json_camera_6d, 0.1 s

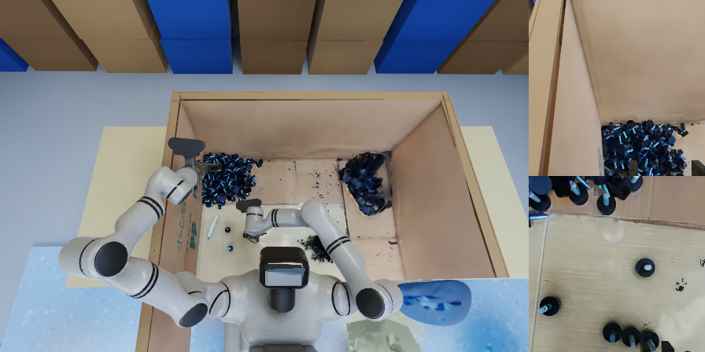R -37 260 1180, -2 37 93, 99 -13 7, 16. L -198 -43 939, 5 -22 97, 99 11 -3, 62. Camera 1237, 2 -37 -93
{"right": {"position": [-0.037, 0.260, 1.180], "rotation": [-0.150, -0.920, 0.363, 0.989, -0.133, 0.071], "gripper": 0.016}, "left": {"position": [-0.198, -0.043, 0.939], "rotation": [0.098, -0.970, -0.223, 0.994, 0.107, -0.028], "gripper": 0.062}}

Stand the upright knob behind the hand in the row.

{"right": {"position": [-0.036, 0.236, 1.175], "rotation": [-0.289, -0.912, 0.291, 0.956, -0.256, 0.145], "gripper": 0.017}, "left": {"position": [-0.198, -0.043, 0.939], "rotation": [0.098, -0.970, -0.222, 0.994, 0.107, -0.027], "gripper": 0.062}}
